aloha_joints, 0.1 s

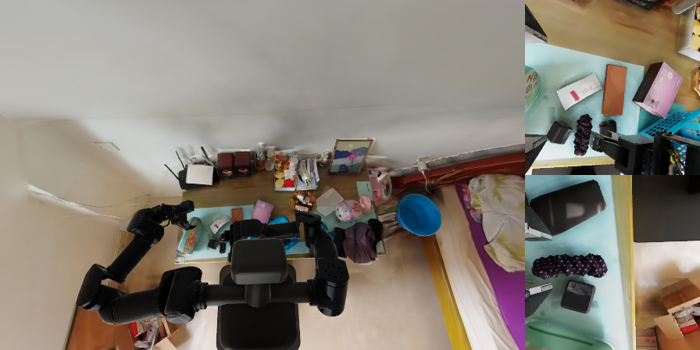R joints -45 -10 96 -93 46 0 59, 232 165 87, -2 36 -93, 3 93 36, 46. L joints 28 70 12 -126 13 32 -65, 324 312 240, 8 -49 -87, -99 -17 0, 90. Camera 56 -3 1396, 39 -2 -92, -3 -100 1
[0.488, 1.219, 0.217, -2.203, 0.233, 0.550, -1.130, 0.84, -0.779, -0.176, 1.679, -1.616, 0.795, -0.001, 1.022, 0.43]

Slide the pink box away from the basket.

[0.488, 1.219, 0.217, -2.203, 0.233, 0.550, -1.130, 0.84, -0.823, -0.230, 1.629, -1.660, 0.743, 0.002, 1.086, 0.62]
